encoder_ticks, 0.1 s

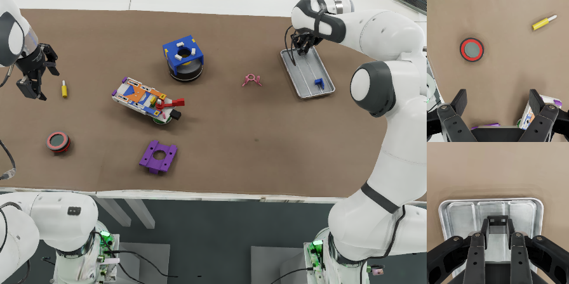R joints -5 40 13 -82 -10 123 -3, 725 -335 36, 3 0 -100, 23 -97 0, 27. L joints -2 -35 8 -141 4 107 -73, 366 477 245, 0 0 -100, 98 -18 0, 84. Camera -181 9 1031, 44 0 -90, 3 -100 2
1988,2498,2192,1111,1940,3447,2017,27,2022,1655,2138,444,2099,3270,1218,84

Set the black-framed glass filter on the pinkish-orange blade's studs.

2012,2427,2197,1058,1955,3428,2134,0,2022,1655,2138,444,2099,3270,1218,84
